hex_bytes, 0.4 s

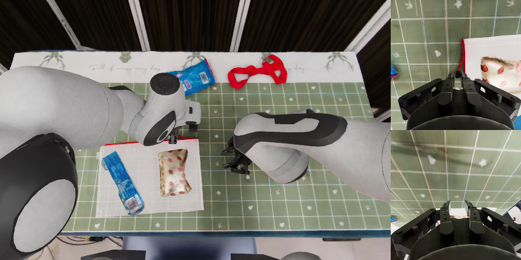R 111 796 218, -51 86 -4, 6 0 -100, 34. L -64 829 322, 0 100 1, -1 1 -100, 14. Camera 851, 1 93 37, 100 -1 0

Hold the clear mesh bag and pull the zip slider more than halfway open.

80080080080080080099A8177FB7F9800800800FFF
